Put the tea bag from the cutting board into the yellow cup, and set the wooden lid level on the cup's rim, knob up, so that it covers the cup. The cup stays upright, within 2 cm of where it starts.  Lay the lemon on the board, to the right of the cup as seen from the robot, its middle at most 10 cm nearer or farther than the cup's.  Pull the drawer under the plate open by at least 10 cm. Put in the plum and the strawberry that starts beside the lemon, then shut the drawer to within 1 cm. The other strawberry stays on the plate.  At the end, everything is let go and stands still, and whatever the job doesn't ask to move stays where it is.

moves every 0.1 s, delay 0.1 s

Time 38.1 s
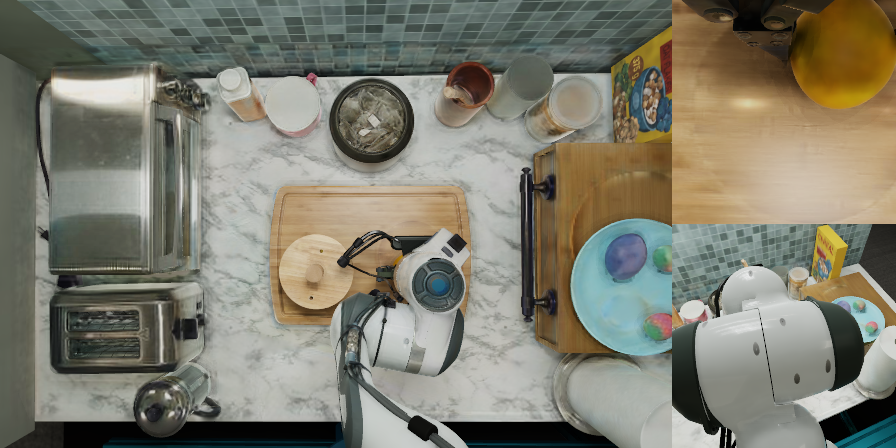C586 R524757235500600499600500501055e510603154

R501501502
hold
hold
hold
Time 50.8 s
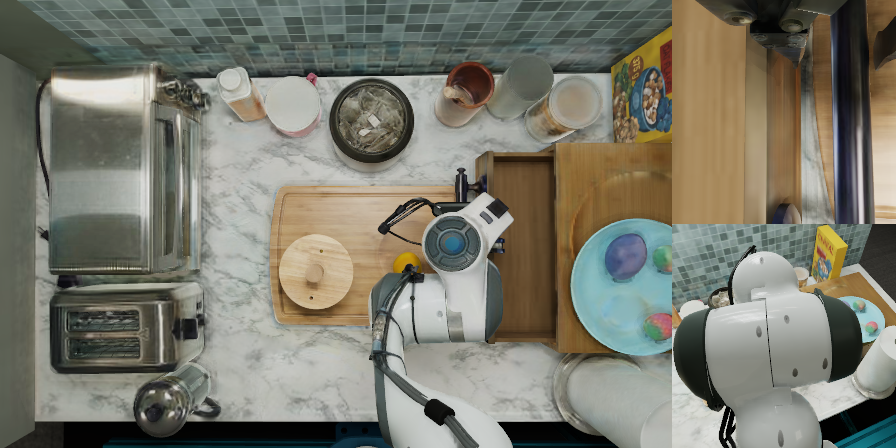C586 R553746249527596499596473499043e513605158

R498505503
R498505503
R498505503
R498504504
R498502505
R497489505
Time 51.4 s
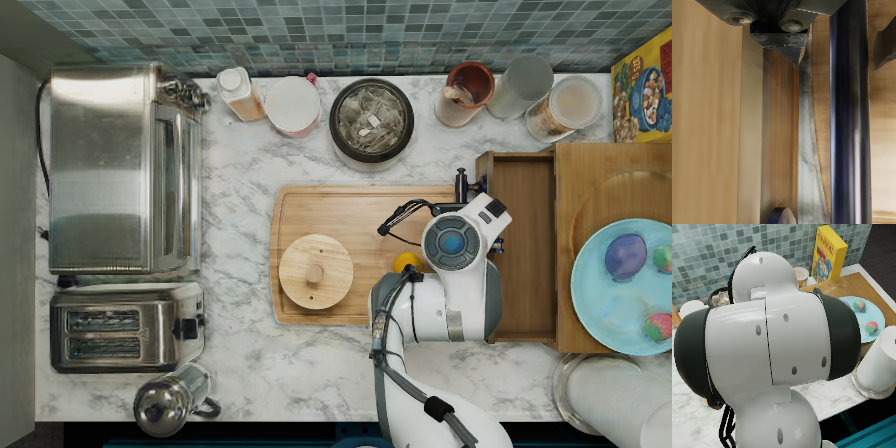C586 R553747248527596499596473500043e513606158

R497476504
R495458503501502502500
R493442498500505503500
R502438493499507504540
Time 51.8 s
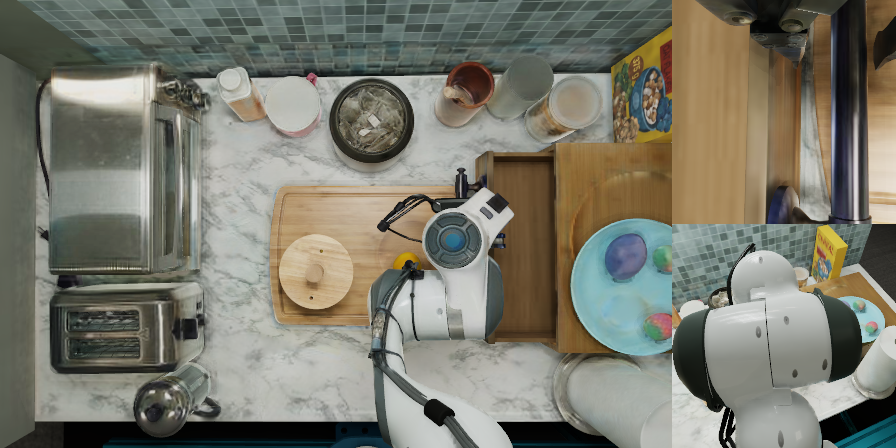C586 R553743251526596500596474500043e513605157

R511441491499508504540
R535454488499512506540
R557466486499515508530
R575477486500518510521
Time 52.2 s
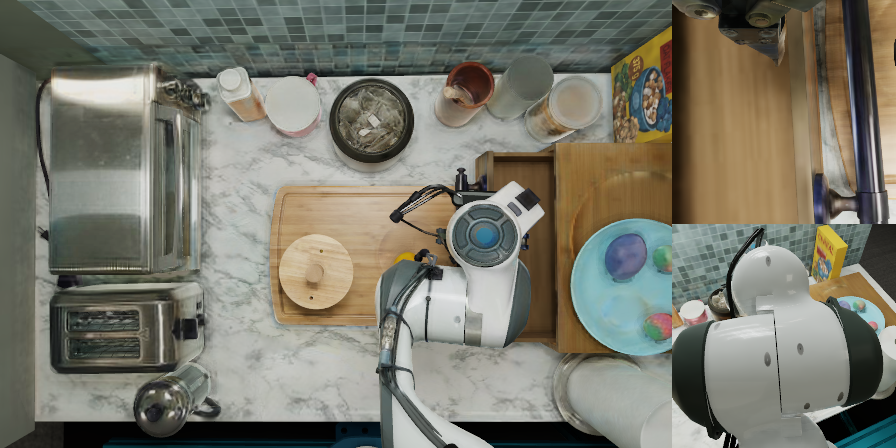C586 R557727251523597499597477492070e513602150

R583483487500520510511
R584488491500520511500
R582491495500520511500
R581492498501519511500
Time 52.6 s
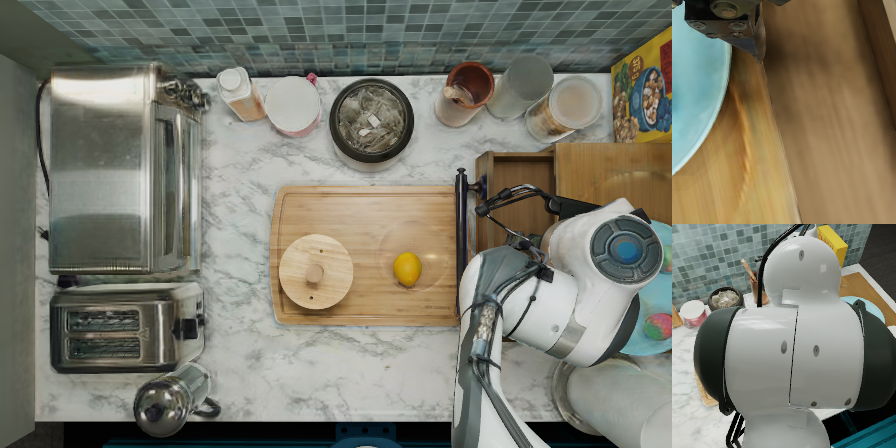C586 R583721246513599498595487472086e519604151

R581492500501519510500
R577492500501516509500
R573492501501514508500
R557494503500510506500
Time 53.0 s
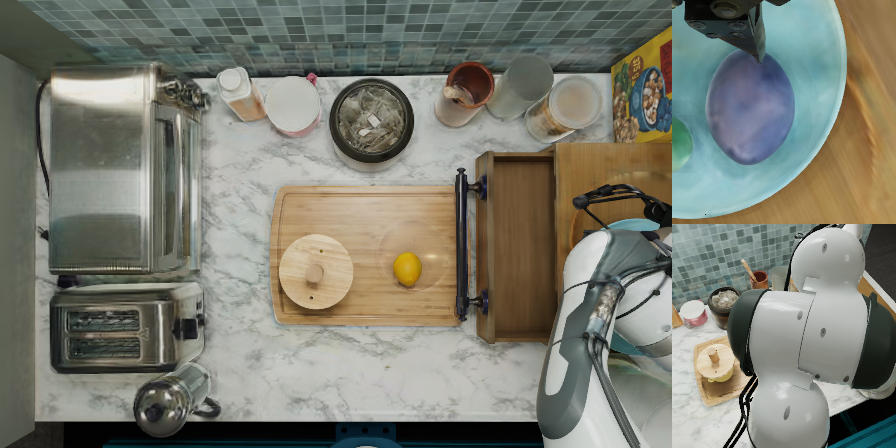C586 R608718244505600500589495455086e527609159

R542495504500507505500
R522497505499504504500
R509498505499502503500
R501497504499501503500
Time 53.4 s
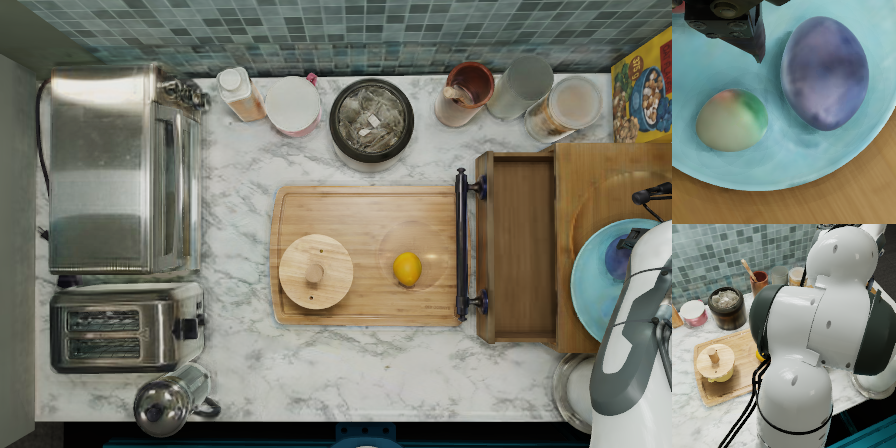C586 R621717244502600500586498449086e534615164

R498497502
R497497500500501503500
R497497499
R499497498
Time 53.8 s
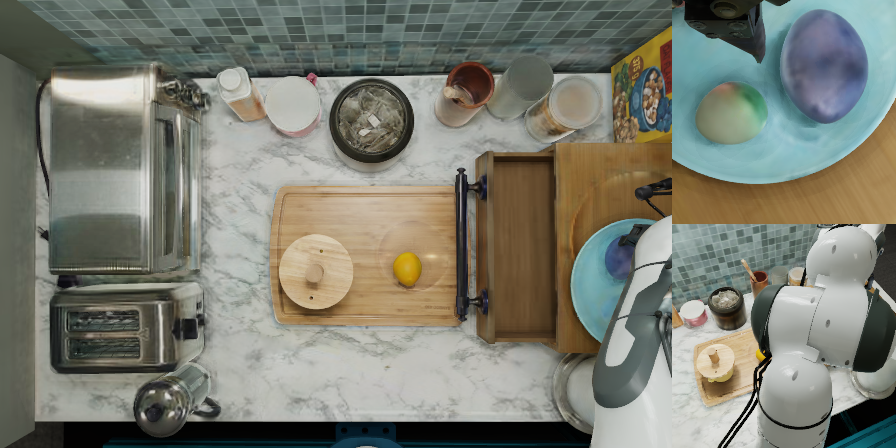C586 R621717245501600500586499448086e535616165

R500498498
R501500498
hold
hold
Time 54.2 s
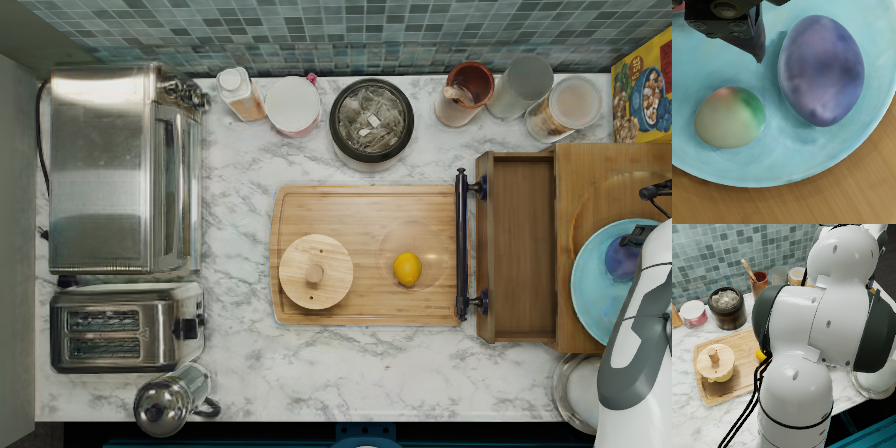C586 R621716245500600500585500448086e535616165

hold
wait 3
R500511498
R500524496
R500535496
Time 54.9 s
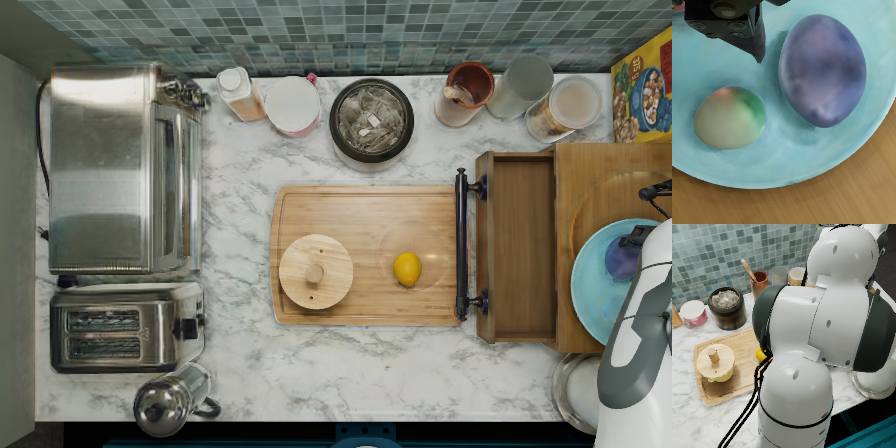C586 R621717245499600499585500448086e536616166

R501543496
R501538498
R501530499
R500519500
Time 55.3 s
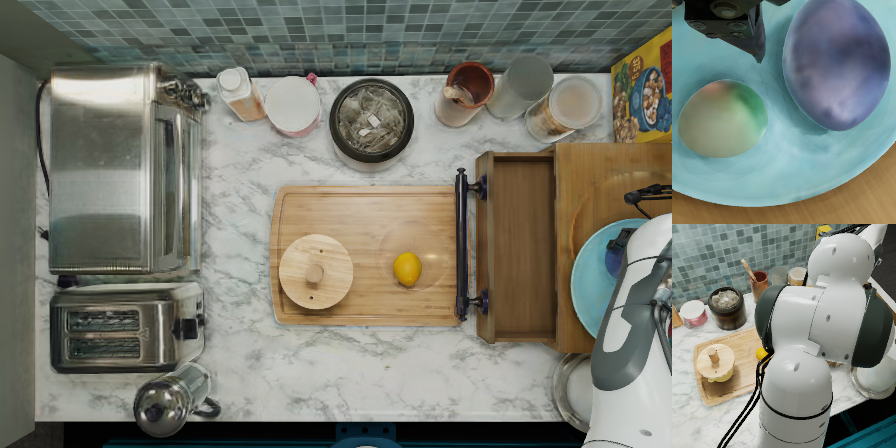C586 R621728244498600498585500448086e537619168

R499511501
R499506501
R498503501
R498503501
